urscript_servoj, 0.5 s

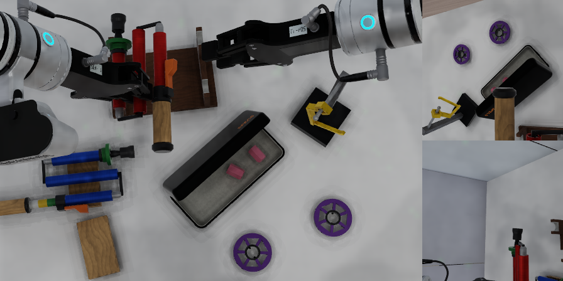R joints 42 90 -97 -62 -75 -72 191, 419 -33 255, 15 85 -50, -1 -51 -86, 25. L joints -62 -84 116 56 83 77 -19, 409 64 206, 0 -50 -87, 14 86 -49, 15. Camera 152 22 924, 25 -4 -97, -16 -99 0
servoj([0.7334, 1.5680, -1.7010, -1.0896, -1.3004, -1.2498, 3.3401]) # right
rq_move(154) # right
servoj([-1.0847, -1.4704, 2.0291, 0.9724, 1.4476, 1.3429, -0.3395]) # left
rq_move(194) # left

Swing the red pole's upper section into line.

servoj([0.7689, 1.6294, -1.7219, -1.0307, -1.3179, -1.2157, 3.3048]) # right
rq_move(155) # right
servoj([-1.0865, -1.4714, 2.0279, 0.9715, 1.4455, 1.3429, -0.3395]) # left
rq_move(255) # left
